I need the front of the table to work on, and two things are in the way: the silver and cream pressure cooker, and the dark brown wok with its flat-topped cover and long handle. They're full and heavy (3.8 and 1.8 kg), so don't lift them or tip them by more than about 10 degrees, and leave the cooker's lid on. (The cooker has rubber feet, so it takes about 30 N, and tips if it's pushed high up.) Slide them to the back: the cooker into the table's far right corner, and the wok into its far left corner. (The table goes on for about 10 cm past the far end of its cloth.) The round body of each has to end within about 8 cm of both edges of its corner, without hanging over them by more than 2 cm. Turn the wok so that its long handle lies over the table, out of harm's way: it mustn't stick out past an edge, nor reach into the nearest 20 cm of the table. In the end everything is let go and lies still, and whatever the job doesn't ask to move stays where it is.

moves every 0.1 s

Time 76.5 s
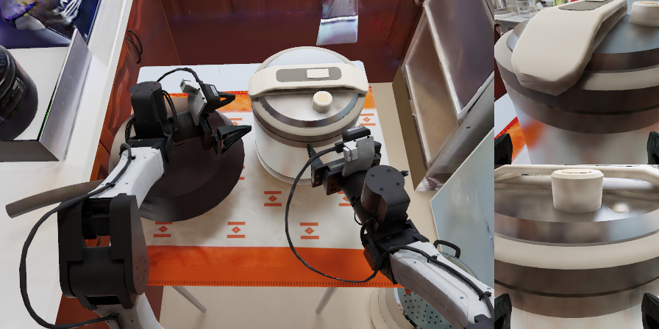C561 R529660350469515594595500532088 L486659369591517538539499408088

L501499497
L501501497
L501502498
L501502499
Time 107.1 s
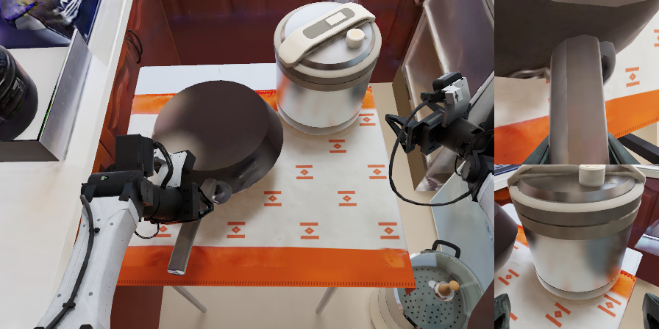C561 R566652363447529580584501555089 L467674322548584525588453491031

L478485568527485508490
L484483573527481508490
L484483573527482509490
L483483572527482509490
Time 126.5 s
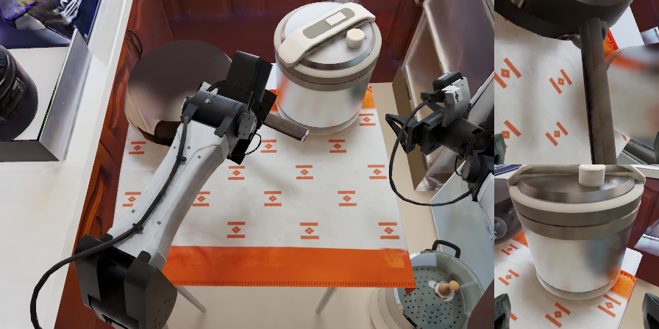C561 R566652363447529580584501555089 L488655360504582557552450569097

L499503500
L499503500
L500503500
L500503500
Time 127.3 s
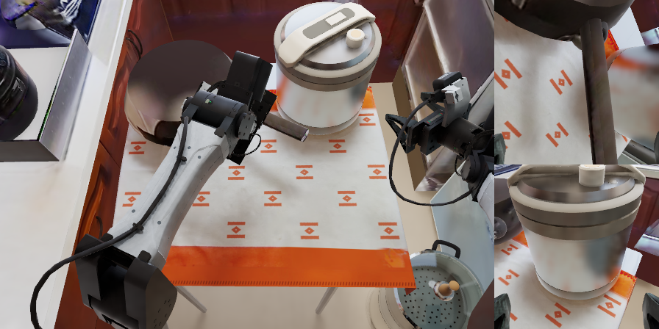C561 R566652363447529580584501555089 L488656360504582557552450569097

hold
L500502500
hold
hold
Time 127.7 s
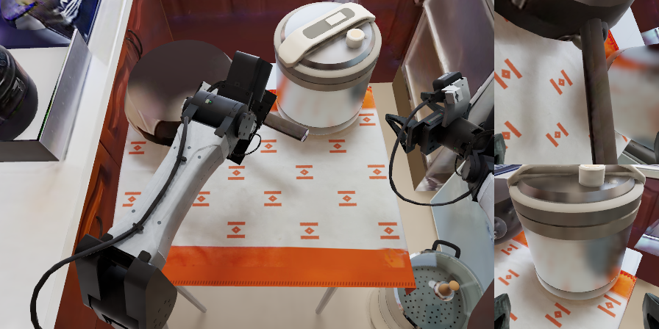C561 R566652363447529580584501555089 L488656360504582557552450569097

done
